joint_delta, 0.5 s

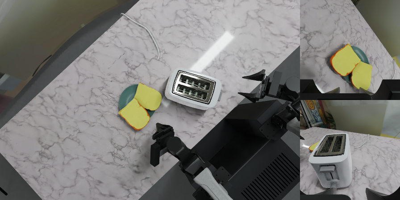R joints -9 37 26 -10 -37 -9, 258 -170 164, 84 47 -28, 47 -88 -6, 68. L joints -3 74 49 -12 -15 -53, 376 215 142, 78 22 -59, 58 -61 55, 42. Camera 433 193 1320, 5 -3 -100, -70 -72 -1

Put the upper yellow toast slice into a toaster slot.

R470447407586383484501 L483534453564451346494
